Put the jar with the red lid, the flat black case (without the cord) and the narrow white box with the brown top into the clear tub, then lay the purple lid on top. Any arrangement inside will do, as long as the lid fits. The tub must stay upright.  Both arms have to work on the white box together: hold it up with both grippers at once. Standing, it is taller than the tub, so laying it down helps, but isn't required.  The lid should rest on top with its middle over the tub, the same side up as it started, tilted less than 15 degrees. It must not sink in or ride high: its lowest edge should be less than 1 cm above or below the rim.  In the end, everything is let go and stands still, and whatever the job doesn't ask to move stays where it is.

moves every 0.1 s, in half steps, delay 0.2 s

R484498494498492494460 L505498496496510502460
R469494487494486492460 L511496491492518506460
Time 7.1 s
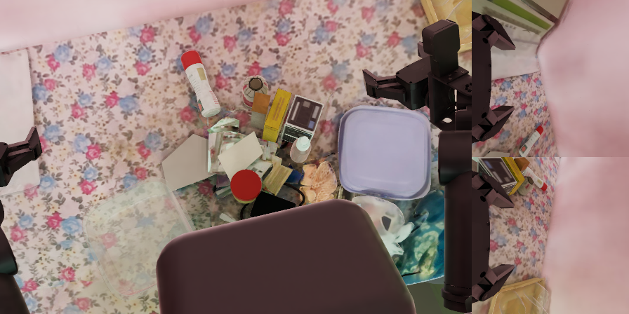C575 R560739360459560569588505548107e576702238 L399735327503557582600502494107e436701207

R444488480492474486460 L516492482487532510461
R426486475490466481475e568484536 L525490476483542512480e406466479
R417484474489464479487e572480552 L521490474480544515493e400458484
R421486473488462477495 L521490474479546518500
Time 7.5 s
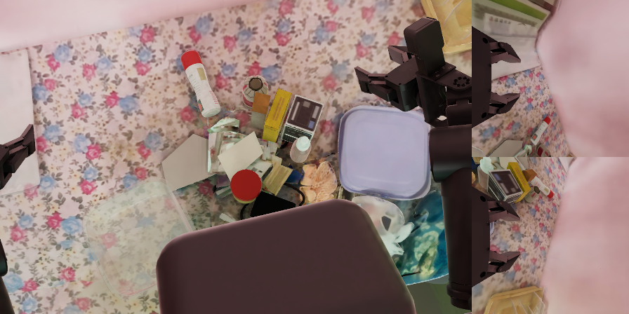C575 R553739356456567560582502558063e580701241 L402734324515563576597505478065e428699206

R417486472489462479500 L524488475480546515500
R420488475489462479500 L523486477482546514500
R417490474489462479500 L521486478482544514500
R421490477489462479500 L520488476482544514500
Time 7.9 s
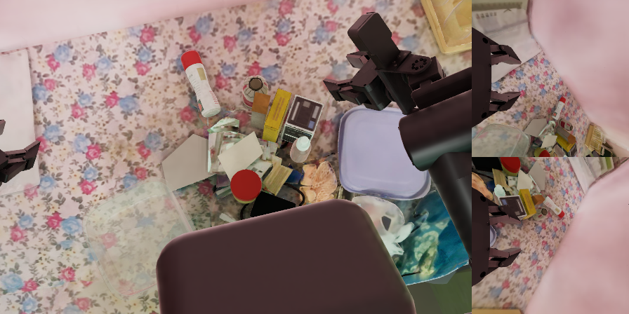C575 R537737350454579541564498577054e591697253 L408732318530575559584508447061e411690205

R420494475489462479500 L520488476482546514500
R423496478491464478500 L520488476480546515500
R425498477491466478500 L517486480483542516500
R429498480490466481500 L518486481485542515500
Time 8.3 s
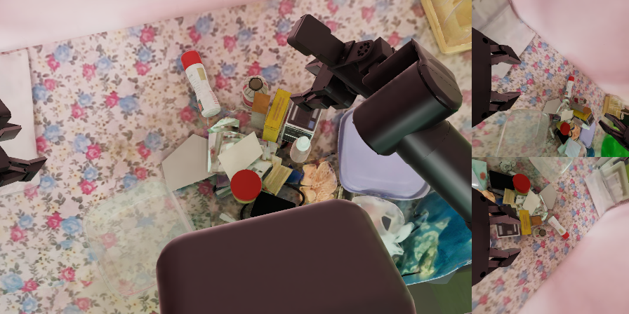C575 R522737343458588521542498591054e591691270 L413730313539584537562505422061e399681209

R447498488494474485500 L512490486489530509500
R463498494498484490500 L506492493492520506500
R483500496498492494500e481498512 L501496497497508503500
R494498501
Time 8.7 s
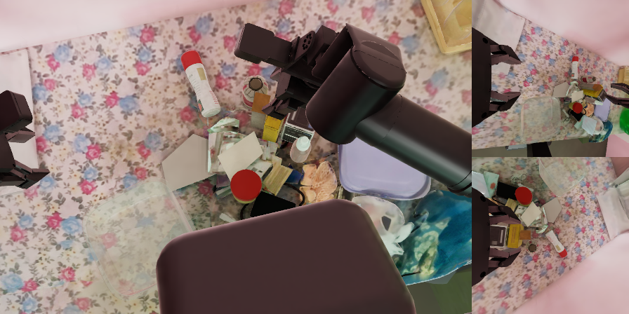C575 R510737339466594508523500597054e586685284 L416728309540590518541500409061e393675214

hold
hold
hold
R496518500500508500500
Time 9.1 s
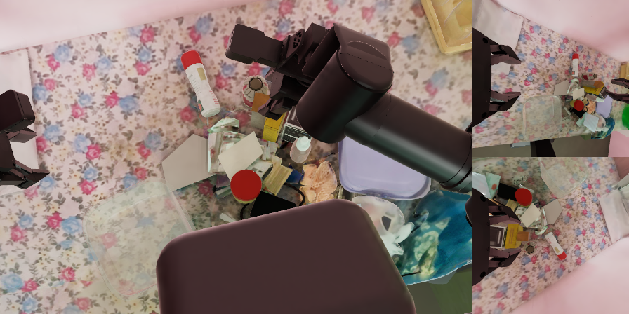C575 R508737339467594506521501598054e583685285 L416728309539591517539500408061e392674215

R493534499500516500500
R491544495498512501500
R490542498
R489540500
R487538501
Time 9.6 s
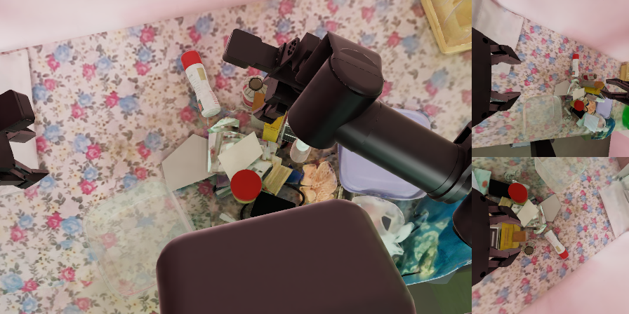C575 R507743339467594509527501596054e580689282 L416728309539591517539500408061e392674215

R489532500
R492524501
R496514500500500500460
R497506499500500500460e492508491
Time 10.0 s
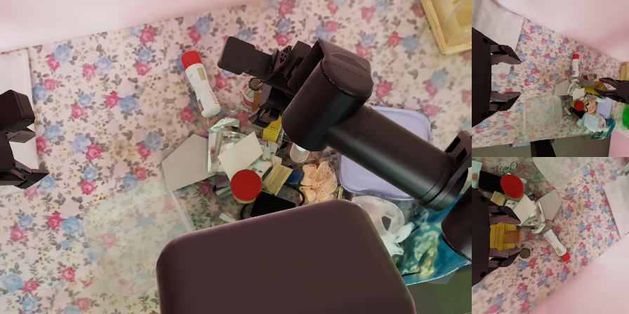C575 R505750340467594509528501596054e577691280 L416728309539591517539500408061e392674215

R500502500500500500460e492506491
R499502498500500500473
R499502498500500500473
R499502498500500500473
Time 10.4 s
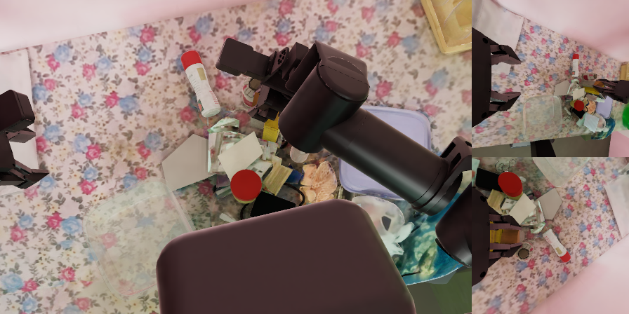C575 R504751340467594509527500596027e575692279 L416728309539591517539500408061e392674215

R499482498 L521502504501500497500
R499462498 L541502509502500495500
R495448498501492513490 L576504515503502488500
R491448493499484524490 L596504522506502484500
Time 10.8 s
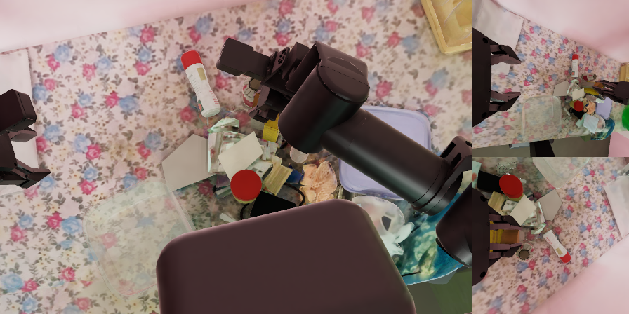C575 R504749339468594508528501596027e576692279 L418728309540590517539500408061e393675216

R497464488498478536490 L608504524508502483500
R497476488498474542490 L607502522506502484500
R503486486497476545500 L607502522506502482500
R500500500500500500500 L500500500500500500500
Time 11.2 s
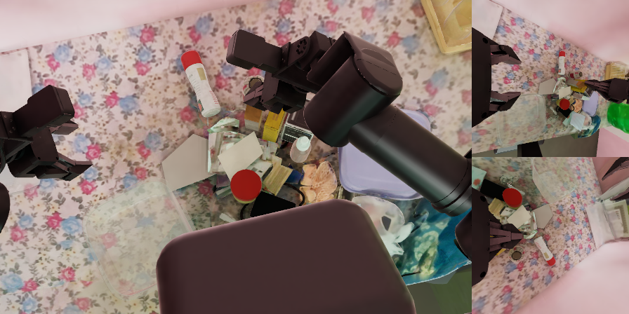C575 R501740337448586502513505599000e582691277 L436729313548585521539501408061e398681218

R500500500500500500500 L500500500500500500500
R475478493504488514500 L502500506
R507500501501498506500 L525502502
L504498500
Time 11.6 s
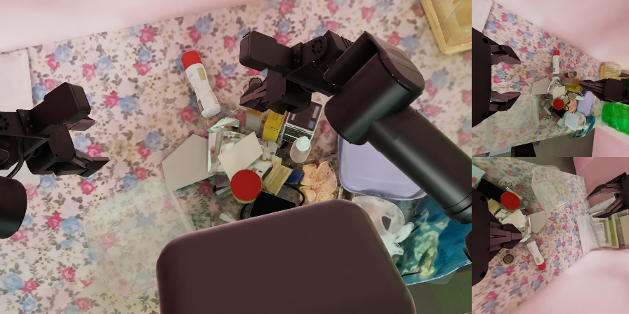C575 R499738336439579498505506600000e585692273 L441729315550584522539501408061e401684219

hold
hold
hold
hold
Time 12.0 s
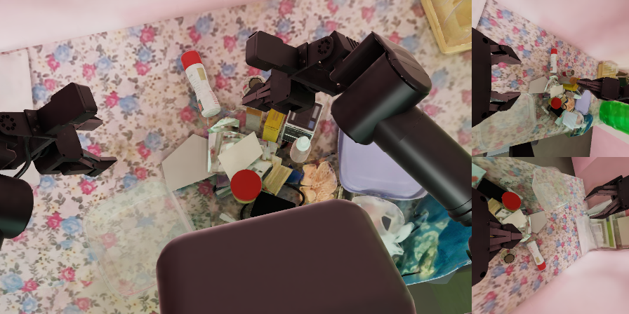C575 R500738336438578498504506600000e586692273 L443729315551583522539500408061e402685220

R504500500499506494540
R509500501498512486540
R513498501501516476540
R516496502503520471526
R516496502503522471514
R513496501501522471506
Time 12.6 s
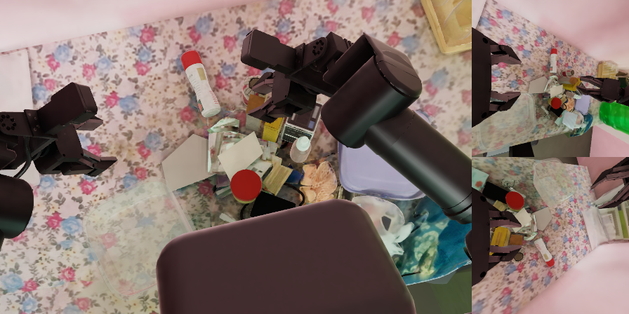C575 R504739337449586503516506598044e585691275 L443729315551583522539500408061e402685220

R507494501501516478500
R501492502501508487500
R498496501501502493500
hold
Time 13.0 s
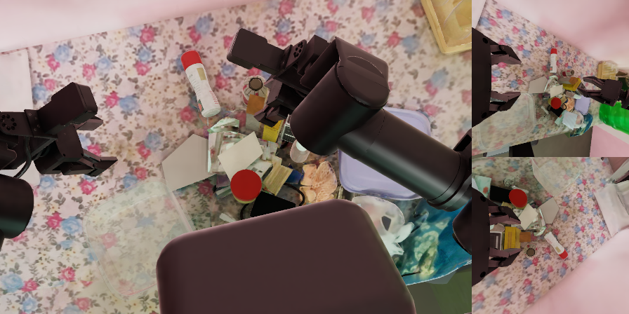C575 R507739337466594509531502595053e580690280 L443729315551583522539500408061e402685220

hold
hold
hold
R495518504500492500500
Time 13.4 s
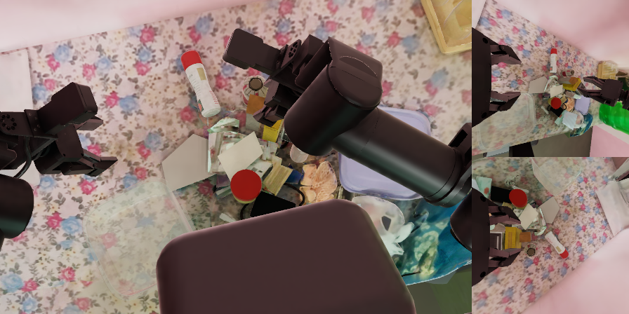C575 R507739337468594510531501595053e579689281 L443729315551583522539500408061e402685220

R488536507500484500500
R486550504498490501500
R483554501
R486546497
R488534498
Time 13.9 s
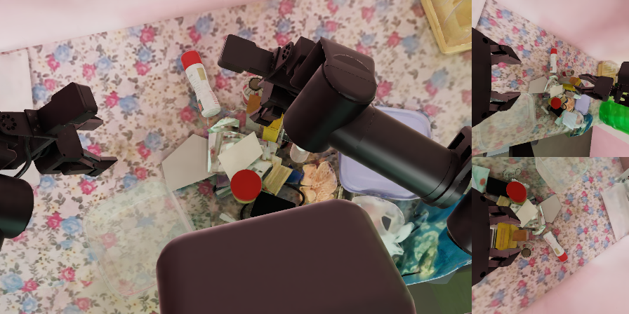C575 R505746339467594508524500597054e578690281 L443729315551583522539500408061e402685220

R494518501498500501460
R497508497498500501460
R499502498500500500460
R499502498500500500473
